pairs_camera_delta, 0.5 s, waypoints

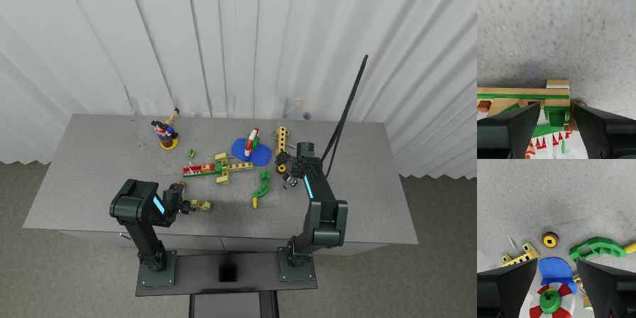R 237 59 1037, 0 15 99, -66 74 -12, 49. L -271 202 1128, 0 -6 100, -98 -19 -1, 41. Camera 1137, -1 -46 -89

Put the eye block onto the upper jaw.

R: position x=-12 y=-10 z=+52 rotation rx=-1.6 ry=+7.1 rz=+25.7 grip=+14 | L: position x=-1 y=-3 z=-29 rotation rx=+1.5 ry=+0.4 rz=+0.7 grip=+1
